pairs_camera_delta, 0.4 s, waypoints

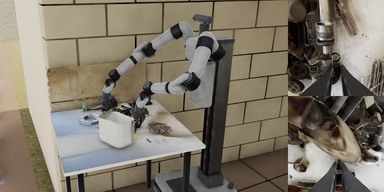R -247 98 2114, 0 94 35, -85 18 -50, 8. L -31 170 1911, -5 86 50, 96 -10 26, 14. Camera 832, 0 -94 -34

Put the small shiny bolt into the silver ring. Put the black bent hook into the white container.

R: position x=+1 y=+1 z=-2 rotation rx=+0.0 ry=-0.1 rz=-0.1 grip=-8 | L: position x=+0 y=+1 z=+0 rotation rx=-0.3 ry=+0.1 rz=+0.2 grip=-14
